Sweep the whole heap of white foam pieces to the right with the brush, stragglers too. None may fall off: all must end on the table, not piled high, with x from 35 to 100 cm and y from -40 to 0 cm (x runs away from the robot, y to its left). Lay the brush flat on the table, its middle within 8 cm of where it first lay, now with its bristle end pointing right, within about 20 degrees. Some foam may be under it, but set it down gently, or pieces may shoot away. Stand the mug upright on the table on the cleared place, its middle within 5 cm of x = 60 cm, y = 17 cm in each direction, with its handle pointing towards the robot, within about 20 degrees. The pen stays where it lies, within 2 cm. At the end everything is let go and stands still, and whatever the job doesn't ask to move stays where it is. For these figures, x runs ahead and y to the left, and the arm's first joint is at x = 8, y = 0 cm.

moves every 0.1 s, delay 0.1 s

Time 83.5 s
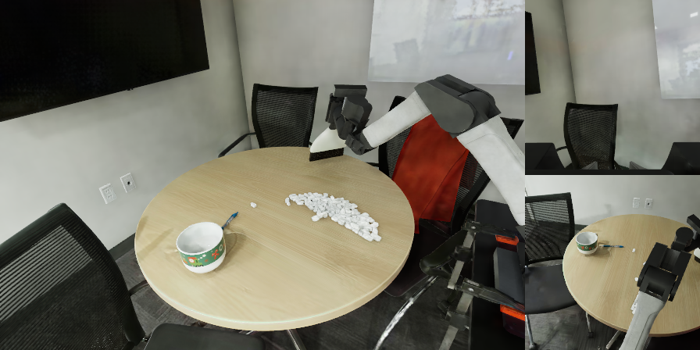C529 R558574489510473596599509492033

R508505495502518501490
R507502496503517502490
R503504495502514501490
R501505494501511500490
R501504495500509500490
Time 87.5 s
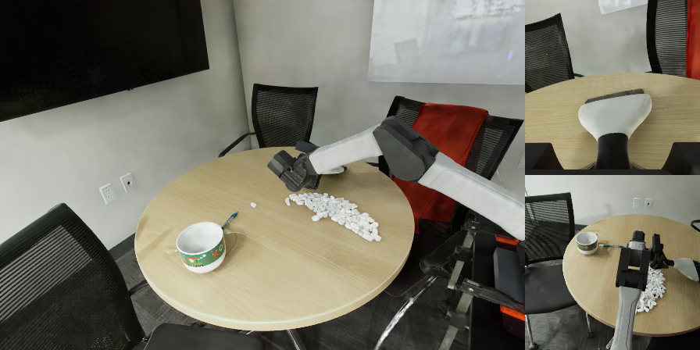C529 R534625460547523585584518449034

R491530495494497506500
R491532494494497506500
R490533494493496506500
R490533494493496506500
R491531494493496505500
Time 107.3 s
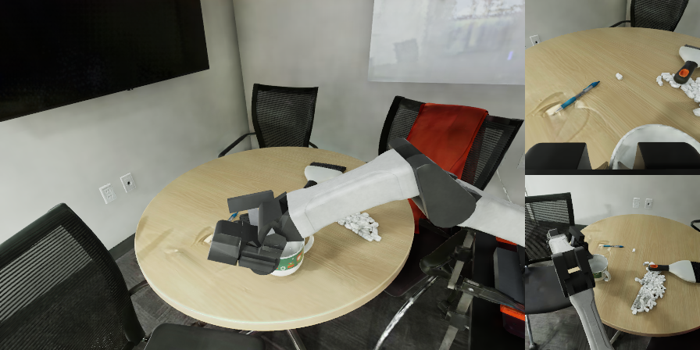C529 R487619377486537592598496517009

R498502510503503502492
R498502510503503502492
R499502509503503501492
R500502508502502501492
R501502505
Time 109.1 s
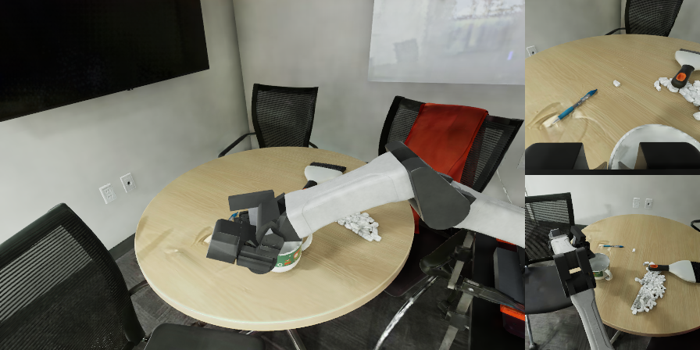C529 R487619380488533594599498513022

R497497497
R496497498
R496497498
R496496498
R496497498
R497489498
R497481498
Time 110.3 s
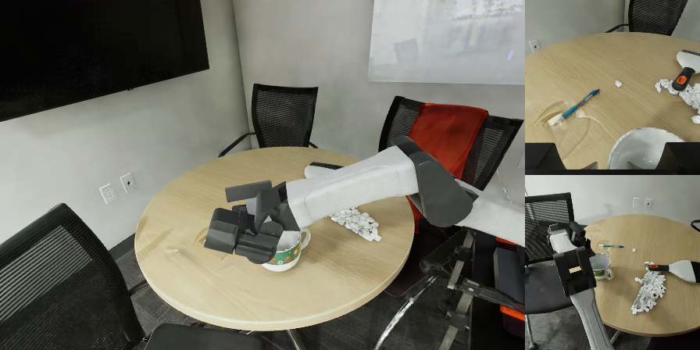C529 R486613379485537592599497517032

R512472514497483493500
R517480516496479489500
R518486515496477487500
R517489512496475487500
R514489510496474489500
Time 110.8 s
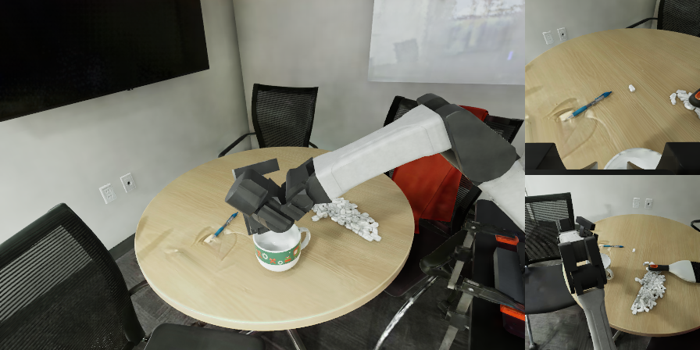C529 R489608384467545583592496539032

R513488509495474490500
R512487509495474491500
R511486509495474493500
R510486508495474494500
R510487507495474494500
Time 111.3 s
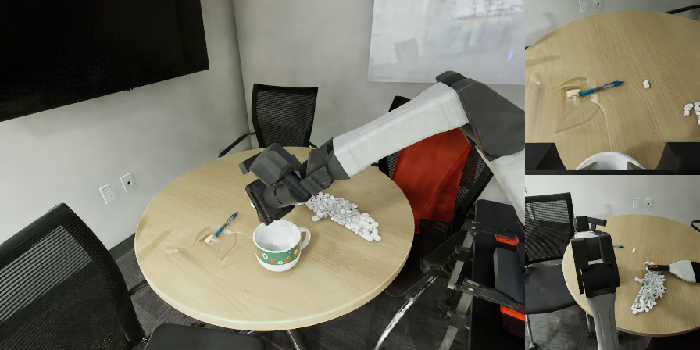C529 R494608389449559562573491568032

R510487507495474495500
R512489506495474494500
R513490506495474494500
R509489503497481497500
R504486503498484500500
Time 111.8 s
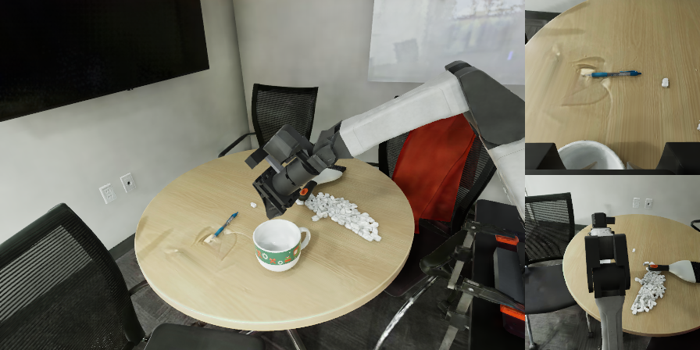C529 R499610392441570540551494586032

R502485502499486501500
R503485504499486501500
R502484508501489501500
R500485509501490501500
R499486509501490502500
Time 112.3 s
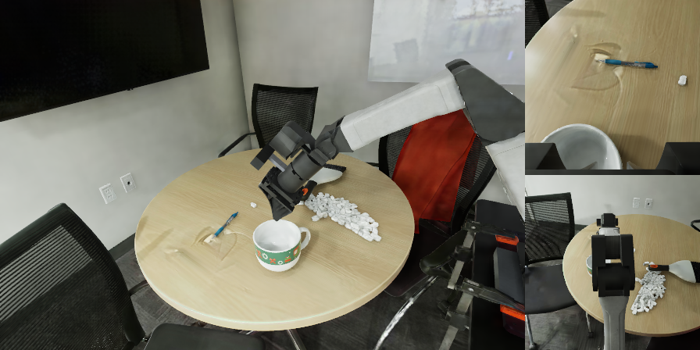C529 R502611392438575525535498594032

R499489509501492502500
R500493508502495501500
R499493506503498500500
R498493506
R498494506503500501500
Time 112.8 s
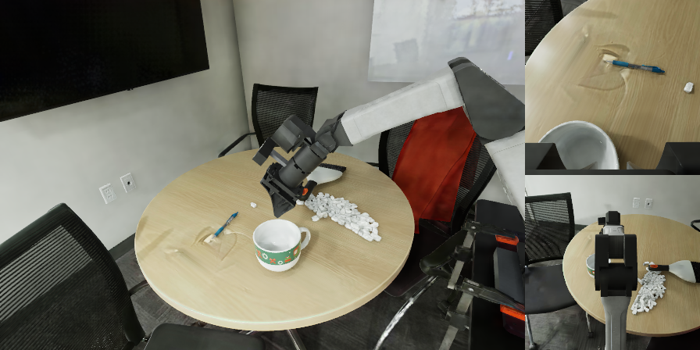C529 R502610393436575518527500596032

R498495506
R499497505
R499497505
R499497505
R499498504
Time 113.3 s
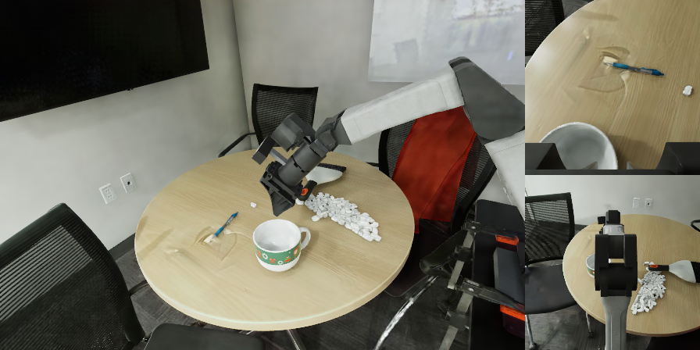C529 R501609393435574518526499597032

R500499503
R501500503
R501500502
hold
hold
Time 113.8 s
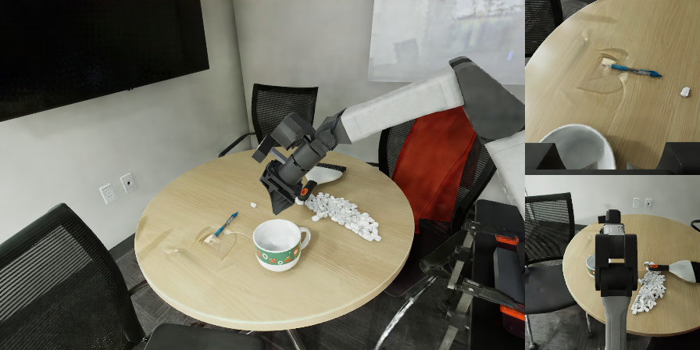C529 R501608394435574519526498596032

hold
hold
R500505500
R500510500
R501519499
R504528498499500497500
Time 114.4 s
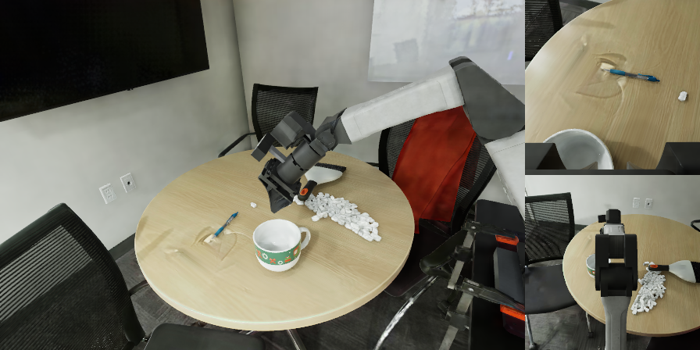C529 R500607395433571520527497596032

R508532496498500495500
R510536495497500494500
R509534495497500495500
R509531496497500495500
R509530495497500495500
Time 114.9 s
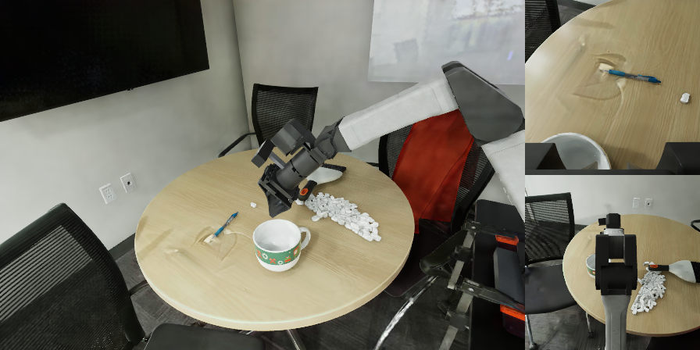C529 R499612395432570521527497596032

R509527495497500495500
R509527495497500495500
R509527496497500495500
R509528496498500495500
R510526495497500495500
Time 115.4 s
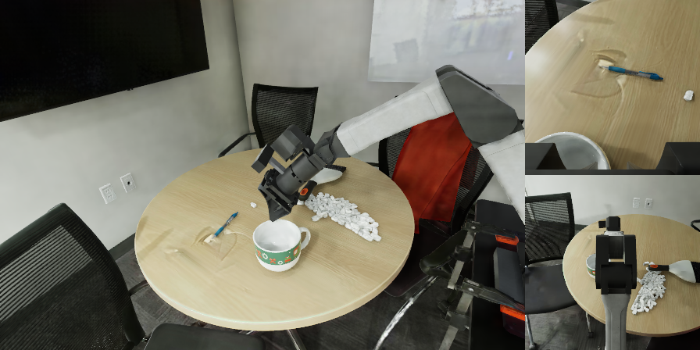C529 R498615396432571521527497596032

R510523495497500495500
R509520495498500496500
R509519495498500496500
R510519495497500495500
R510518495497500495500
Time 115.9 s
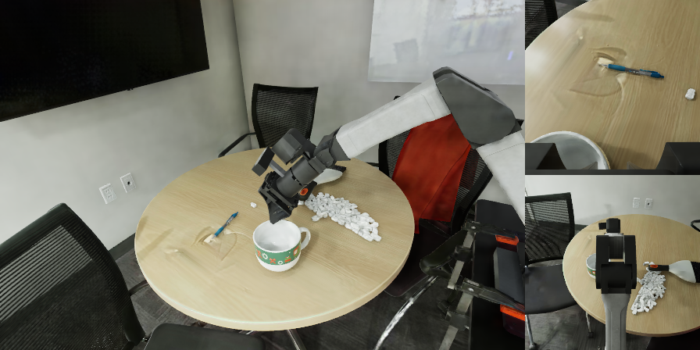C529 R499617396433571521527497596032

R508515496498500496500
R507511496498500497500
R504506498
R501502499
hold
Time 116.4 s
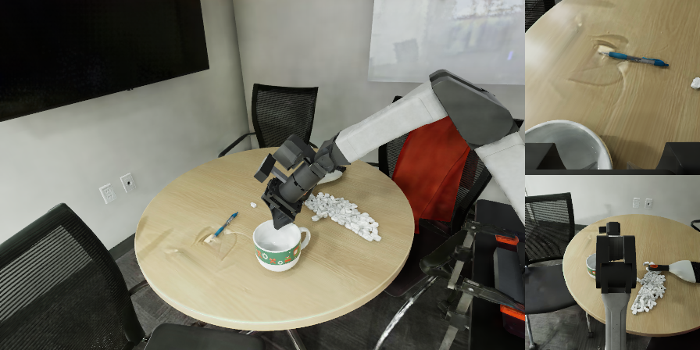C529 R501621394435574520527498596032

hold
R500499499500500500468
R500499500500500500468
R499499500500500500484
R499499501500500500492
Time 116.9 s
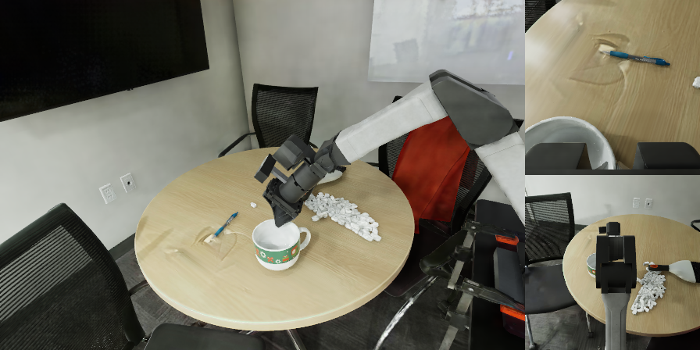C529 R501621394435574519526498596009

R499499501500500500492
R499499501501500500492
R499499500500504500492
R500499500500508500492
R501499499500515501492
R503499498501521500492
R506499498501525500492
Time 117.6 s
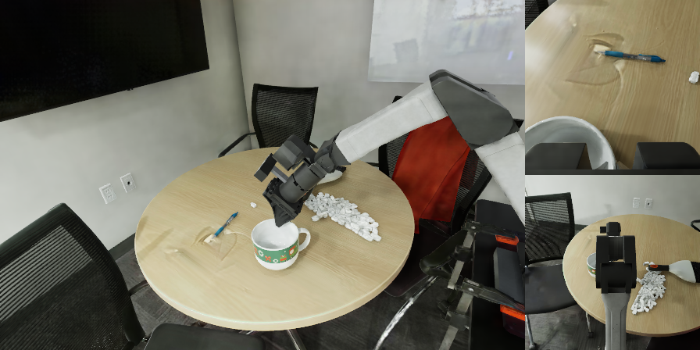C529 R501622395437574523534500594009

R509499496501527500492
R511500495501528500492
R512500494501529500492
R512500494501529500492
R513500493501529499492
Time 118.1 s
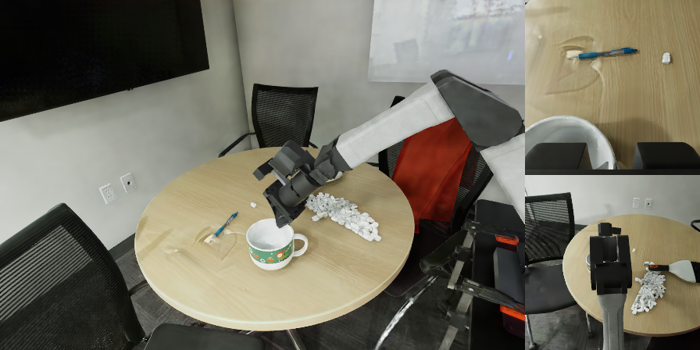C529 R502621393447574541561500579008

R512500495501522499492
R508499496501520500492
R506500494500521500493
R504499495501517500493
R499499495502515501493
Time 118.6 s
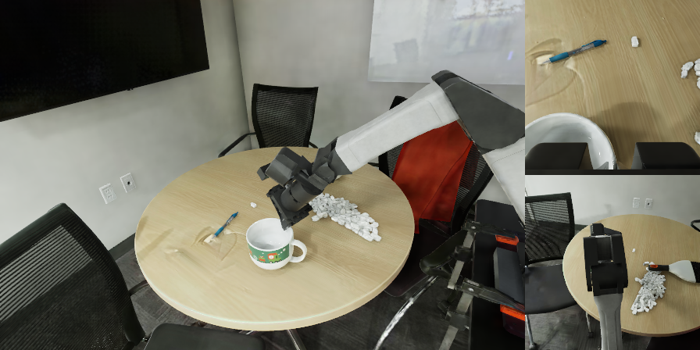C529 R506621391462575554580499560008

R497499495502514501493
R496499497502510501493
R495499499502506502493
R495500500502503502493
R495499500
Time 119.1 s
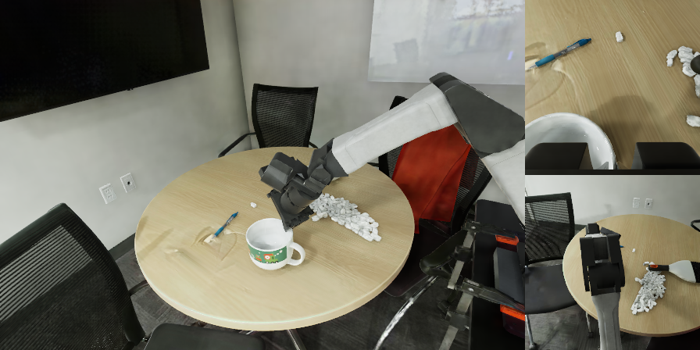C529 R506621389469575558587498549008

R495499500
R495499500
R495499500
R496499499
R496499499
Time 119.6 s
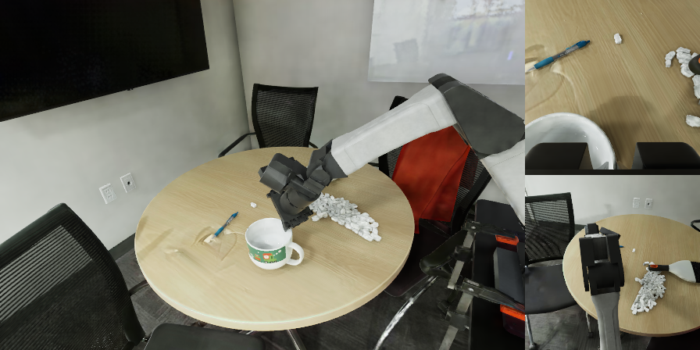C529 R506621389470574560588497548008

R496499499
R497499499
R497499499
R497500498
R497499498499500501527
R498500498499500501527
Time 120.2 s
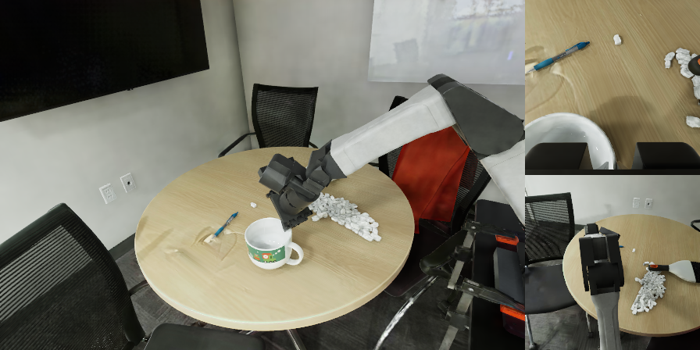C529 R506622390470574560588497548010

R498499498499499501522
R498495498
R498494498
R499494498
R499494498
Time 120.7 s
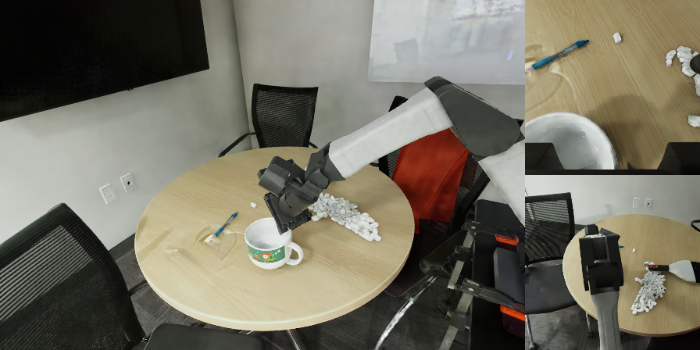C529 R505623390470574560588497547033

R499495499
R500488499
R500482499
R501470500
R499457500
R500447498503496505500
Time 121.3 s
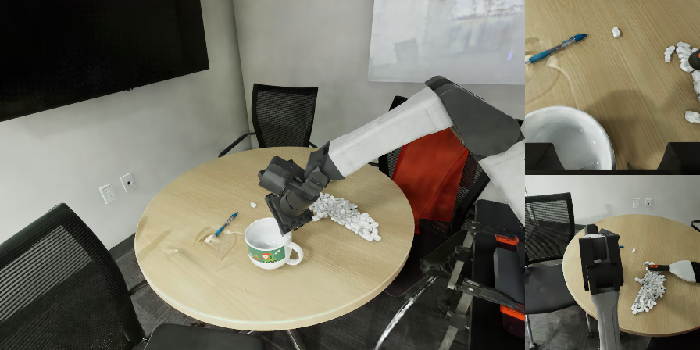C529 R507622389473576558588495548033

R504443495504492507500
R515447489505486506500
R526457484505482503500
R532467481505480500500
R533472480505478499500
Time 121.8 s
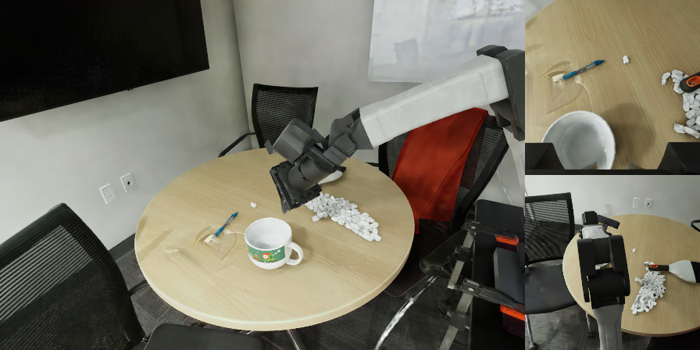C529 R510601386457570558581501558033

R528478483505481499500
R523482486505483499500
R515492491503489498500
R511500494502493497500
R508505496501496497500
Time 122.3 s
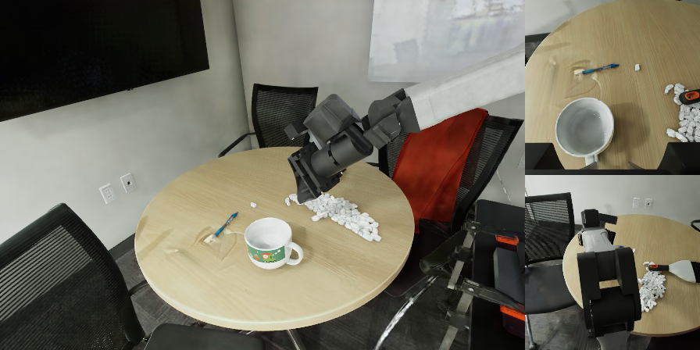C529 R517592381445565552568500573033

R508505497500498497500
R506503498
R506502499
R506502499
R504501499
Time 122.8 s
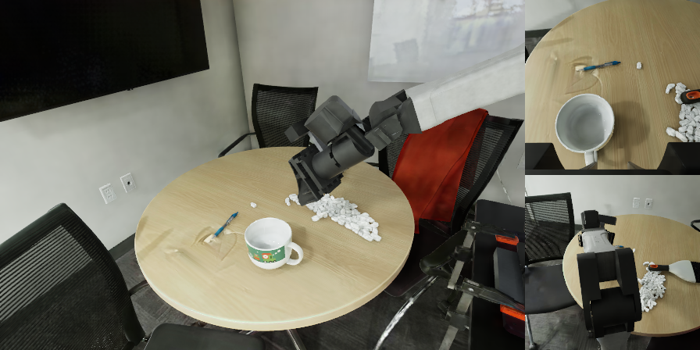C529 R518593380445566551567499575033

R503501500
R502501500
R502501500
hold
hold
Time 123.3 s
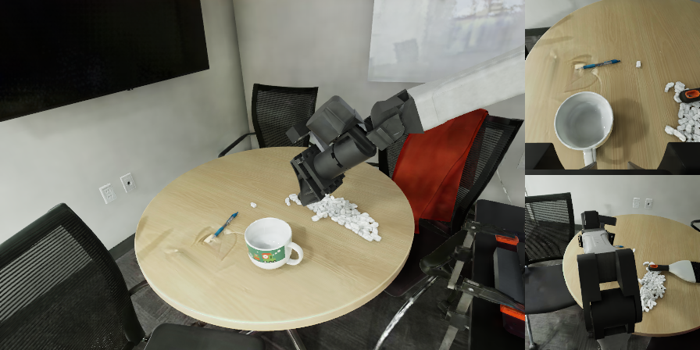C529 R519593380445567551566498575033

hold
hold
hold
hold
hold
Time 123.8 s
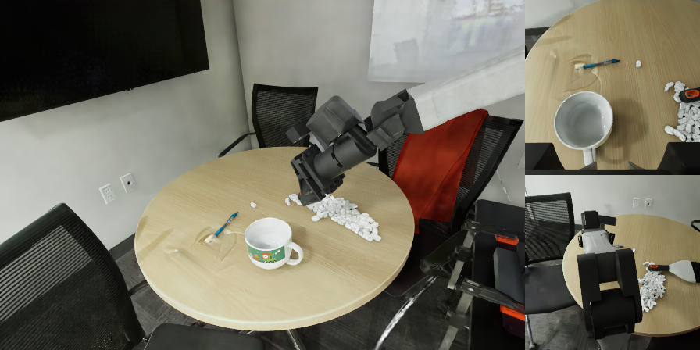C529 R519593380445567551566498575033

hold
hold
hold
hold
hold
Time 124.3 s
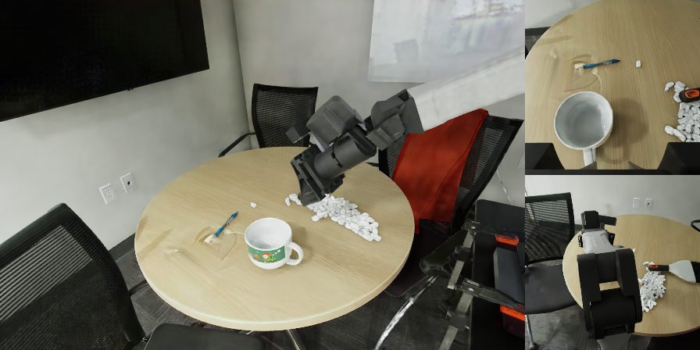C529 R519593380445567551566498575033

hold
hold
hold
hold
hold
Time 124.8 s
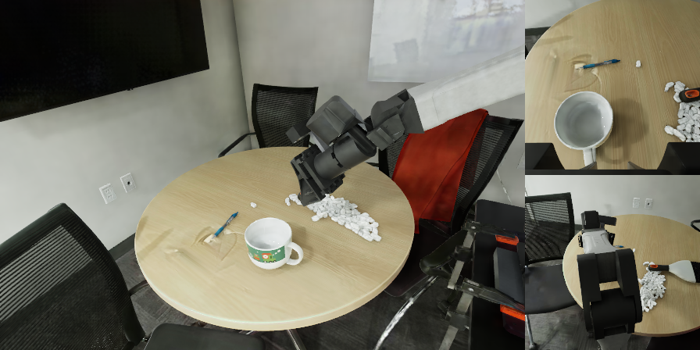C529 R519593380445567551566498575033

done
